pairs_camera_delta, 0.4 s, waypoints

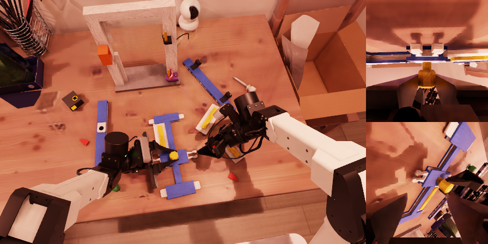R 68 78 715, -73 38 57, -48 31 -82, 58. L -30 106 728, 91 -6 42, -22 -90 36, 26. Camera 752, 0 -40 -91

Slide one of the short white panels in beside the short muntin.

R: position x=+16 y=-25 z=+4 rotation rx=-12.9 ry=+10.9 rz=+9.4 grip=+1 | L: position x=-1 y=+12 z=+10 rotation rx=-3.3 ry=-1.7 rz=+0.7 grip=-26
